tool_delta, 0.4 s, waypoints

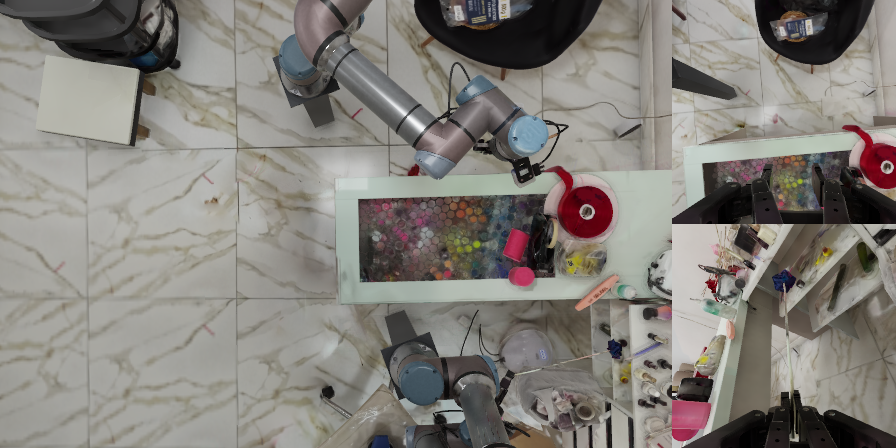R 463 2001 -489, 55 49 68, -1 82 -58, 6. L 332 1579 160, 0 100 0, 100 0 -7, 43. Camera 1981, -4 100 -1, 100 4 0

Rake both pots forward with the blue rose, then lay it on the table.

R488507468499499498494 L501500499500500500501
